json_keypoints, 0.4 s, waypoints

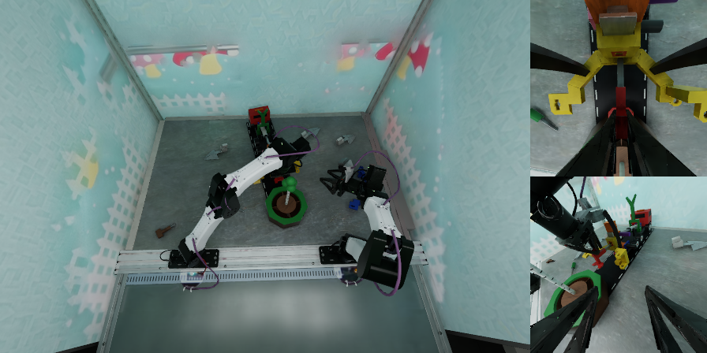R 280 -241 156, 59 74 -33, 70 -67 -25, 60. L 330 -52 121, 31 7 -95, 21 -98 -1, 12. Camera -148 6 953, 48 0 -88, -2 -100 -1
{"right": {"points": [209.7, -329.7, 196.2, 252.3, -214.5, 165.9, 308.3, -268.2, 146.1]}, "left": {"points": [292.4, -61.1, 234.8, 332.8, -67.8, 120.9, 326.2, -36.6, 121.2]}}

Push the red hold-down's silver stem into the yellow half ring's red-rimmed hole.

{"right": {"points": [209.8, -329.8, 196.2, 252.6, -214.8, 165.8, 308.2, -268.0, 146.3]}, "left": {"points": [302.8, -57.4, 239.1, 342.6, -58.8, 125.4, 338.3, -39.2, 125.4]}}
